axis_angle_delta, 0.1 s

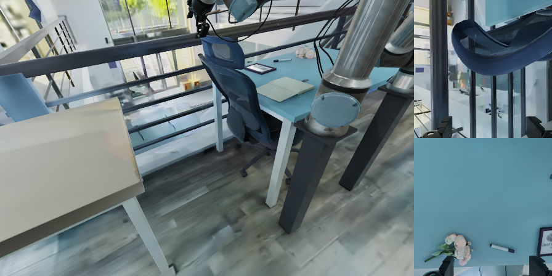R 369 -372 425, 46 1 -89, 3 100 2, 87. L 495 616 360, 78 -1 -62, -62 0 -78, 87. Camera -342 996 459, 72 -35 -60, -48 -88 -7

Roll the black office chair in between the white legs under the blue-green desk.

right gripper: 8.7
left position: -0.2 0.1 0.4; rotation: 0.70 -0.71 -0.06 0.1; gripper: 8.7
